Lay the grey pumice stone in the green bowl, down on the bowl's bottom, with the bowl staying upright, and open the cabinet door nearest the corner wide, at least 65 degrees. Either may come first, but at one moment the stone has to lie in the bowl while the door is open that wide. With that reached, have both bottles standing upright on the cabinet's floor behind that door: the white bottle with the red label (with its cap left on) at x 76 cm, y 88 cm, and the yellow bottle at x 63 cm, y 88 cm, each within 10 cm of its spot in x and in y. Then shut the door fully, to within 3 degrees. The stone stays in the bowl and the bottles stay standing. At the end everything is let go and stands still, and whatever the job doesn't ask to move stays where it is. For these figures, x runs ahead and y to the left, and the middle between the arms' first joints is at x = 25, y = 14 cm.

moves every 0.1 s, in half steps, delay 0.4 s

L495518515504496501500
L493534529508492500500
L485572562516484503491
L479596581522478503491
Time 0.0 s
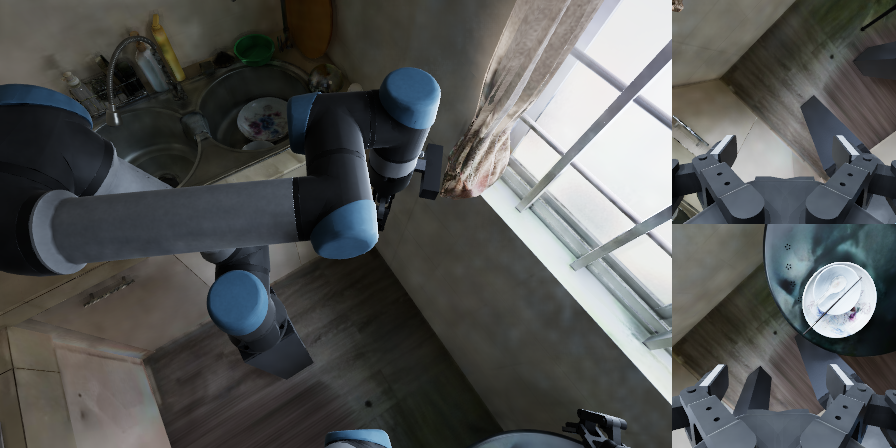C564 R585653229500600501482501402085 L521655336497600500479500402085

L472622602528472504485
L472626604530470505492
L471630608530470505486
L469630608530470505492
L469630608530470505487
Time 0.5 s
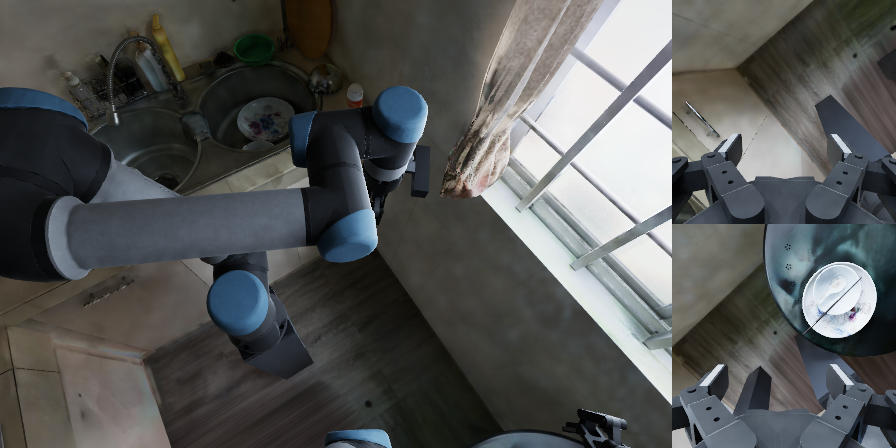C564 R585653229500600501482501402085 L518673352495599515494515401072

L467630607529470507493
L467630607529470507487
L467628607528470504493
L467628607528470504486
L465628606528470504492
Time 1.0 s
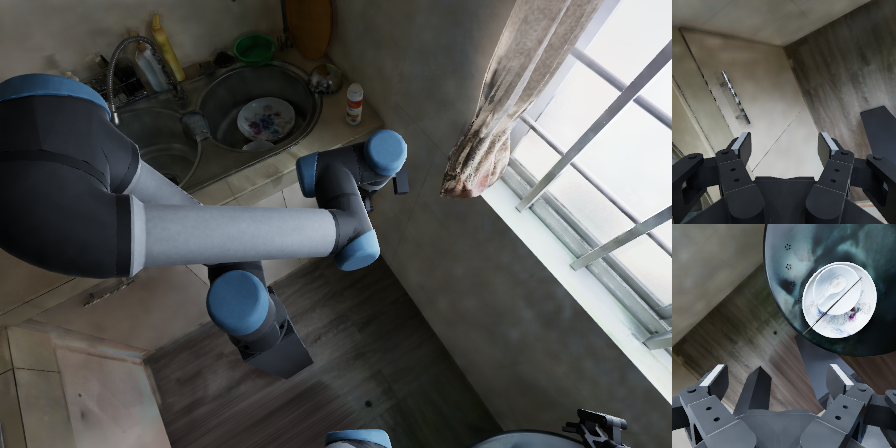C564 R585653229500600501482501402085 L512702377486592536516538409054

L467624601527470506487
L468618597527472506493
L475592574522478505492
L479568554516486503500
L490532524506492502500
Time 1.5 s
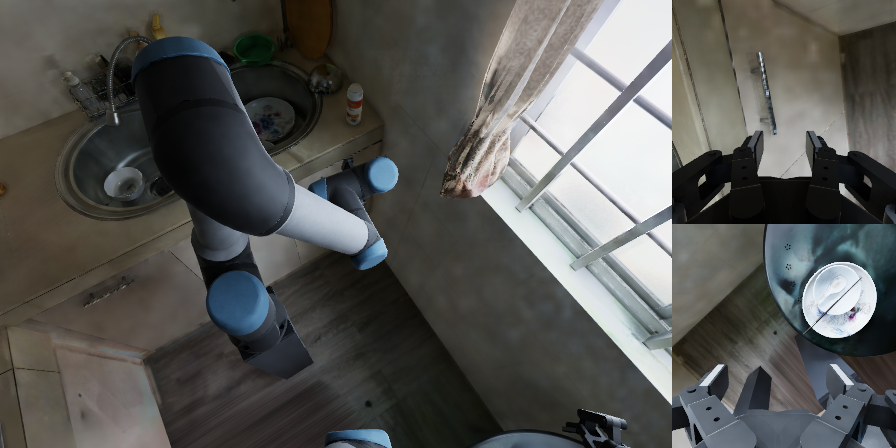C564 R585653229500600501482501402085 L506730401473582551534557426036

L493514510
hold
hold
hold
hold
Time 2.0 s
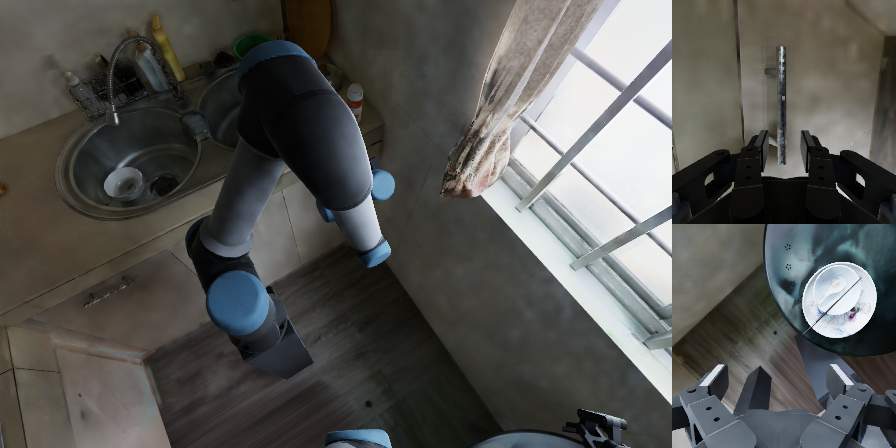C564 R585653229500600501482501402085 L503741410467577555539564434030

L494514506
L489526515
L478546529
L474556538
L477550535
L484538524
L489524515
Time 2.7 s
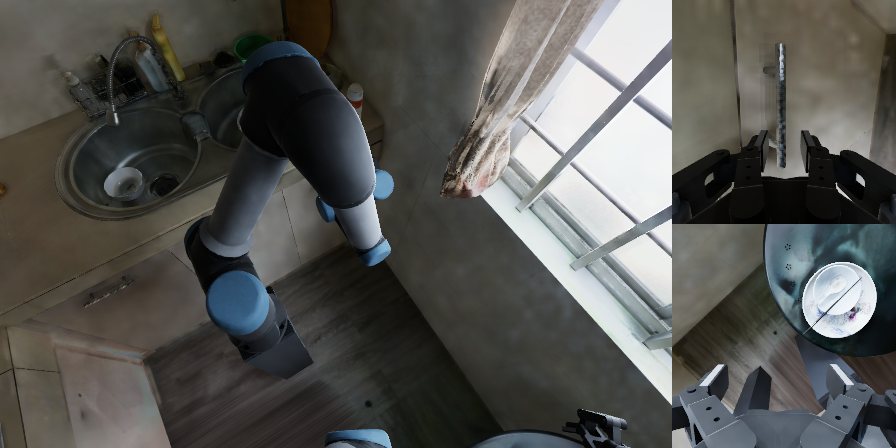C564 R585653229500600501482501402085 L501746413467577555540564434030

L492522512
L503516499503498499500
L513516485503496497500
L532510466505488489500
L545506455507482485500
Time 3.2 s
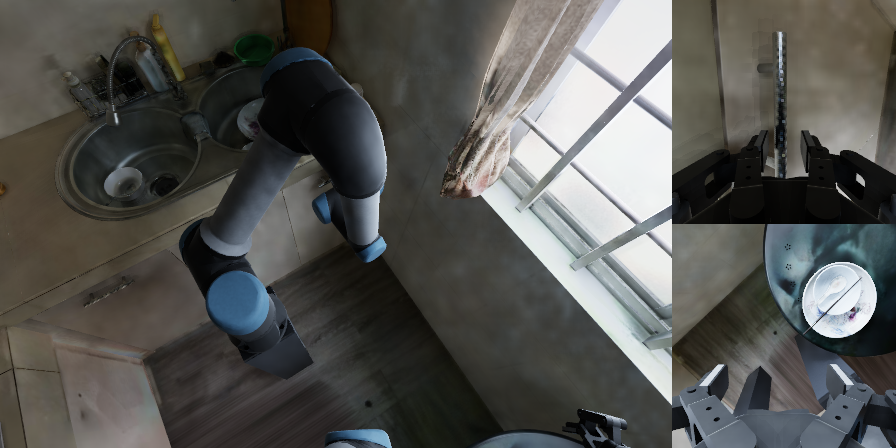C564 R585653229500600501482501402085 L498753418467577555540564434030

L556504446509476484500
L560504449509476484500
L562502454510476482500
L565500459510476482500
L570498463510476482500
